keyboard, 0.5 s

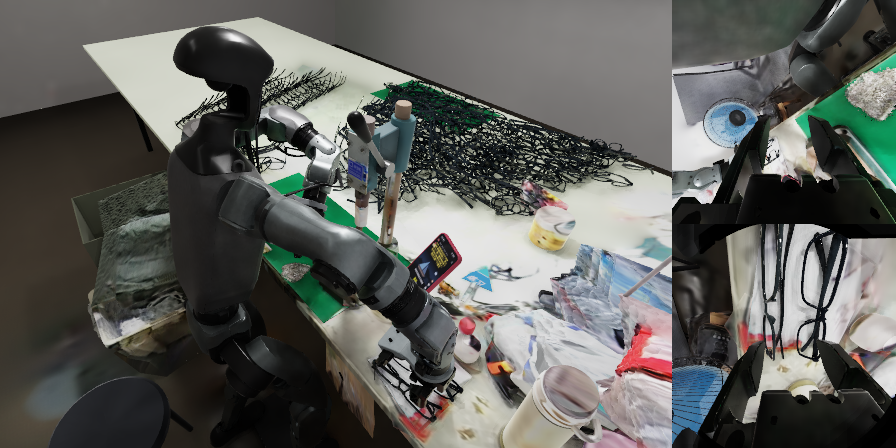R 157 628 307, 13 99 8, 69 -14 71, 58. L -77 548 551, -27 70 -66, 5 70 72, 41. Camera 665, 0 65 76, 100 0 0

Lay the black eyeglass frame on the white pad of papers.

R> a3 r47 s1
